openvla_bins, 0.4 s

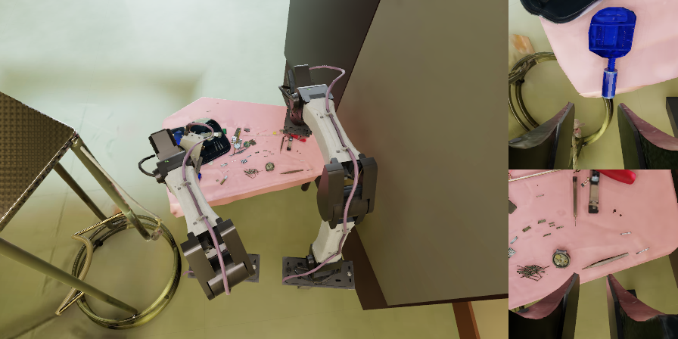R 126 -109 912, 3 8 100, 98 18 -5, 25. L -220 36 883, -12 0 99, 95 28 11, 40. Camera 906, 0 -46 -89

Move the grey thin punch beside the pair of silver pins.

123 126 165 124 128 132 73 128 128 128 128 128 128 116
